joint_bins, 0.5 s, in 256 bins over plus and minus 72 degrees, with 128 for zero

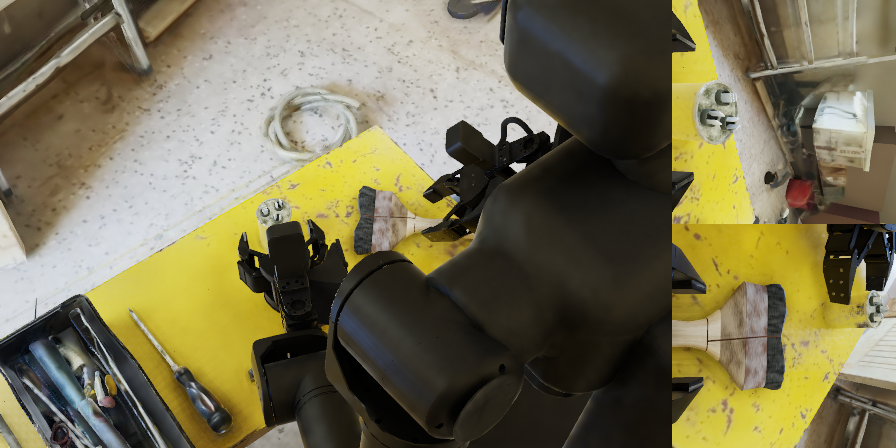R joints 16 -35 24 -114 -12 36 19, 350 -123 33, 48 54 -70, 75 -66 0, 65. L joints 13 15 -22 -87 9 -4 -2, 458 87 50, 88 -39 -26, -40 -92 1, 91. Camera -209 466 1168, 46 -34 -82, -59 -80 0

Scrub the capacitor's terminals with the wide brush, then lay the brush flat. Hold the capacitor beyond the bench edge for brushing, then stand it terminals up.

126 130 131 136 130 123 128 135 118 129 120 141 133 122 132 191
